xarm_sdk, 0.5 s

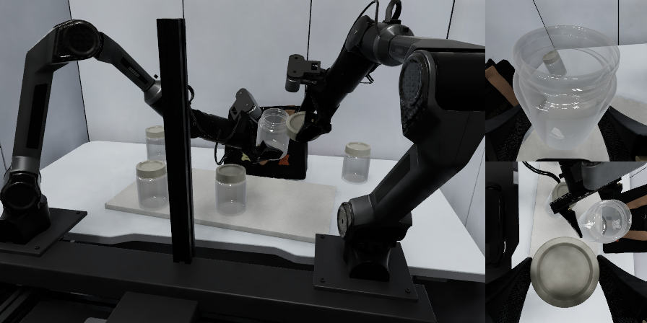R 191 -189 262, 35 46 -81, 92 -1 39, 72. L 301 -116 180, 55 -76 -35, -83 -44 -34, 74. Camera -576 -188 487, 92 14 -38, 16 -99 1
right.set_servo_cartesian([190.9, -188.9, 261.8, 154.5, -25.6, 101.1])
right.set_gripper_position(616)
left.set_servo_cartesian([301.3, -116.3, 180.5, -135.1, -60.8, -103.1])
left.set_gripper_position(633)

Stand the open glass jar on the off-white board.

right.set_servo_cartesian([189.4, -235.7, 210.9, 161.3, -32.6, 74.0])
right.set_gripper_position(505)
left.set_servo_cartesian([310.7, -172.4, 127.4, -159.9, -64.9, -65.5])
left.set_gripper_position(531)
